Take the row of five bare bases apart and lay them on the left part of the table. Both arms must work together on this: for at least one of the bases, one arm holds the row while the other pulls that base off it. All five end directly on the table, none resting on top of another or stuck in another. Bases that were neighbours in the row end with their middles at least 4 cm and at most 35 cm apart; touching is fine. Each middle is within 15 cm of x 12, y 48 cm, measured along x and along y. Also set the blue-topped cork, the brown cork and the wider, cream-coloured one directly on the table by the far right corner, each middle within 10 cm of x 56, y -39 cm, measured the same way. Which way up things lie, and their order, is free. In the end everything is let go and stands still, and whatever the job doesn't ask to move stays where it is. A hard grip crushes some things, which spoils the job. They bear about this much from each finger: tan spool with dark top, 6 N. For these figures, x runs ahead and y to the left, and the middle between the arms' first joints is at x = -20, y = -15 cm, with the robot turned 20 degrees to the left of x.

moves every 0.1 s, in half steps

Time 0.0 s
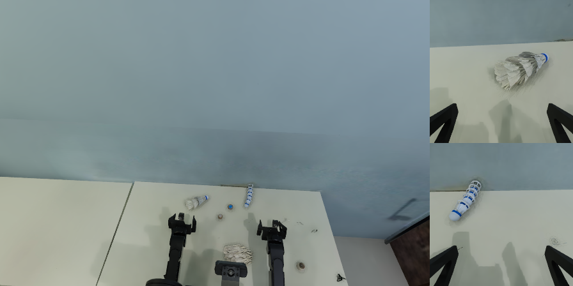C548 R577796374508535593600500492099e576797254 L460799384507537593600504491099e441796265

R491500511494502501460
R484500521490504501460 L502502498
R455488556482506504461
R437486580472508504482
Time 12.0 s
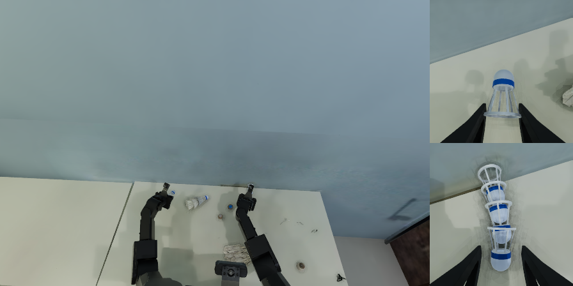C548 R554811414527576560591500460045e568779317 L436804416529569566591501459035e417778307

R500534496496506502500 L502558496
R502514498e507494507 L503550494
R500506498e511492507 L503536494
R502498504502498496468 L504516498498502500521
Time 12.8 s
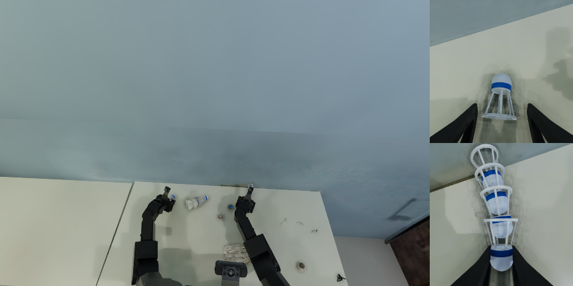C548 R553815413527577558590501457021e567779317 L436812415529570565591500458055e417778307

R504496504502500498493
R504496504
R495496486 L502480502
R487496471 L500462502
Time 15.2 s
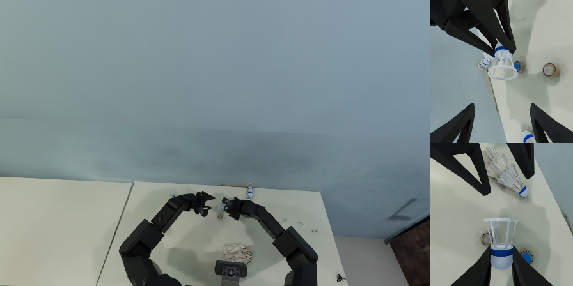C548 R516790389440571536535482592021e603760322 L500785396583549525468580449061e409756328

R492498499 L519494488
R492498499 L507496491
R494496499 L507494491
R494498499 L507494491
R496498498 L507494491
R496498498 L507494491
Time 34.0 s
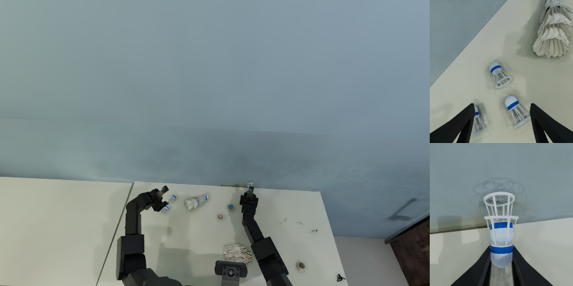C548 R556808426518543588598500480021e576780314 L431792405539579548561518422061e404767309

R484414431508492497490 L582454495523558530500
R460412435511468493490 L584452493527558528500
R429428444511444493490 L588452494528558526500
R427458446505436492490 L596450492530558519500e491462535
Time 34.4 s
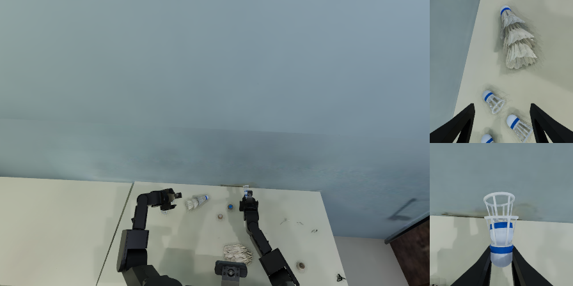C548 R548796412495541591600498506021e588783303 L450787402543580542514540410061e405762316

R435474449505434490490 L604450491533558513500e483452534
R436482453505434490490 L591456484536558517500
R438482455507436489490 L581454485535554513500
R436482459507436489490 L593454484537556509500e477434532
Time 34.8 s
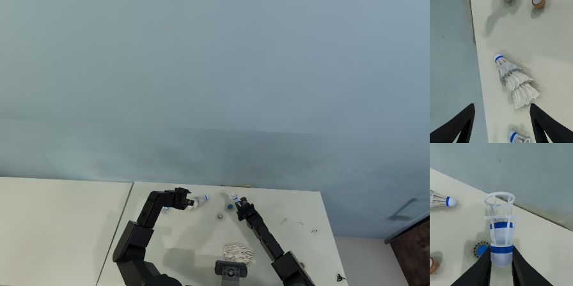C548 R533796401454541579585494552021e601778301 L470782400554574541477560423061e403754322

R437472465509434489490 L593458480537556505500e481434534
R441474469511436489490 L584474477532550503500
R449488470509440489490 L592484474526542500500
R460500475505450490490 L590504470516528499500
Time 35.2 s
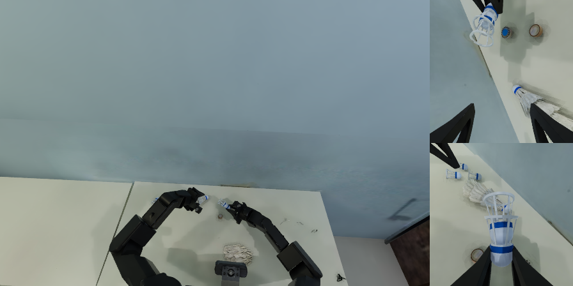C548 R518791391424539552551486585021e607769309 L486779397565567536456572447061e402747328

R468500483505460492490 L590510472510518497500
R481498492503472494490 L570510476506510497500
R490500499503484494490 L546506480502506498500
R498500504504494496490e495494510 L519504486
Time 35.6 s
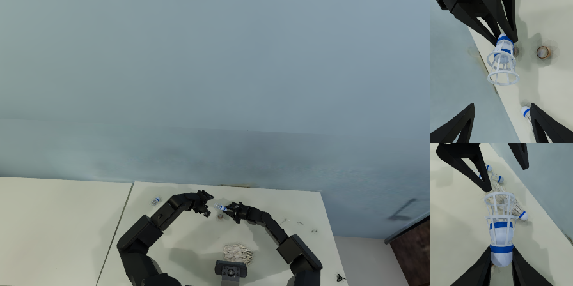C548 R515791388417539539535484592021e607764315 L497781395568565535454574451061e408750331

R500500504502496496490 L511500491
R499498506 L507496493
R501496508 L507496493
R501494508 L507496493
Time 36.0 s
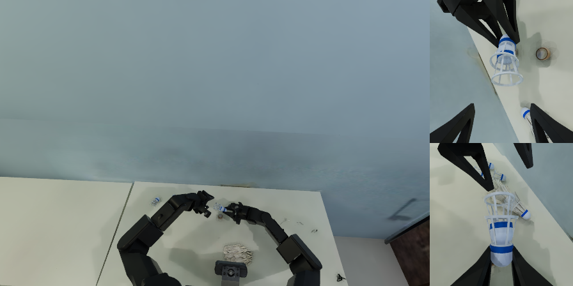C548 R514792388416540537534484593021e607764315 L497781395568565535454574451061e408751331

R501494506 L507496493
R499492506 L507496493
R499494506 L506496495
R500496504 L504498498
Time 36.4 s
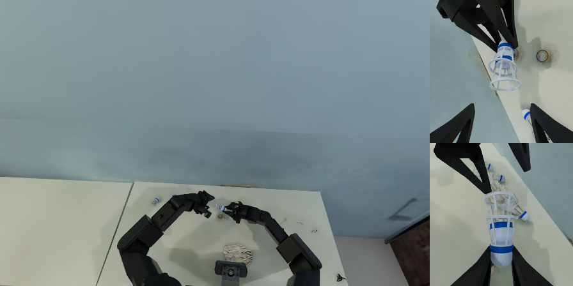C548 R514791389416540538534483593021e606764315 L498781394568564534454575452061e408751331

hold
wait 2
L510506499
L518512498
L528520496
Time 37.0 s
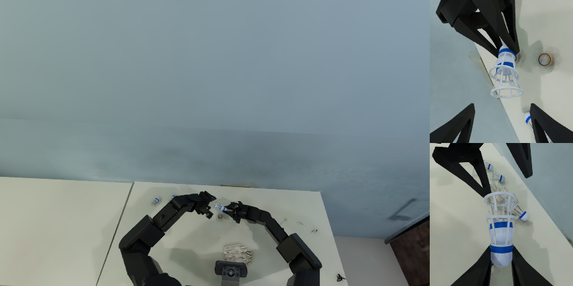C548 R514791389416540538534483593021e606764316 L501782393569564534454575453061e410752331

L528524498
L518520500
L508518505
L495514510
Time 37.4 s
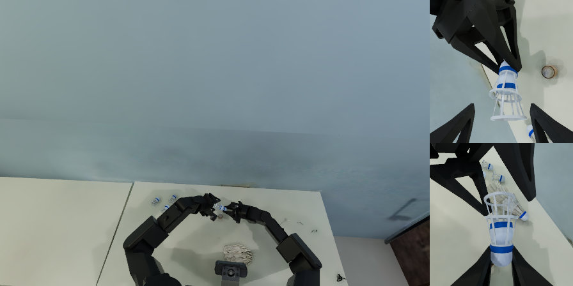C548 R514791389416540538534483593021e606764316 L506784392570563534453576454061e413754332

L491512509
L491510507498496502466
L491510507498496502466
L493508507498498500480
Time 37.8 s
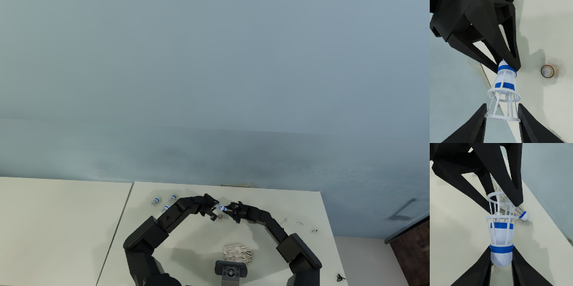C548 R514791389417540538534483593021e606764316 L506784392569564534453576454034e413754332

L493506507498498500494
L491508509498496502494
L493506507498498502494
L483496508498498500504
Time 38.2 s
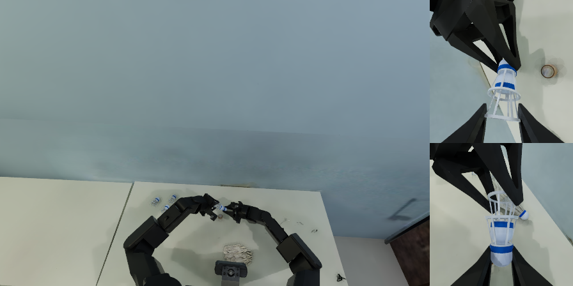C548 R515791389417541538534483593021e606764316 L506784393569564534454575453034e413754332

L473488510
L461478513
L445474517
L430472522
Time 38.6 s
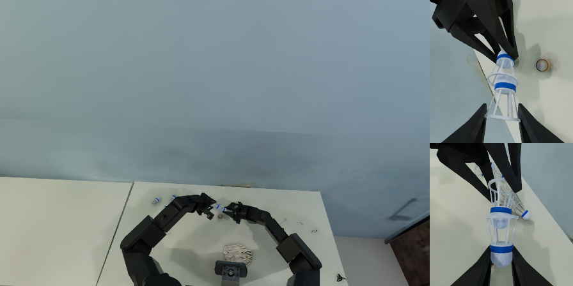C548 R514791388416541537533483593021e606764316 L500783393569564532453574452034e409752331

L426476523
L401484521498486504500
L383490520493476507500
L388492506482462504500
